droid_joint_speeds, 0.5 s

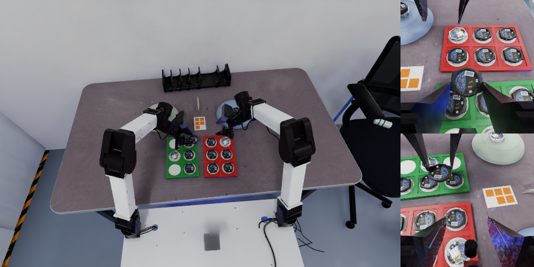R joints 16 113 85 -39 -39 -58, 399 -74 98, 10 69 -72, 99 -15 -1, 60. L joints -19 113 81 -41 42 68, 361 57 84, -3 -71 -71, -100 4 0, 46. Camera -169 34 919, 55 -2 -83, -6 -100 -1

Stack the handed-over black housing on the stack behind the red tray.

[0.15, 0.02, 0.00, 0.06, 0.03, 0.07, 0.30, -0.05, 0.19, 0.32, -0.12, 0.00, 0.00, 0.63]
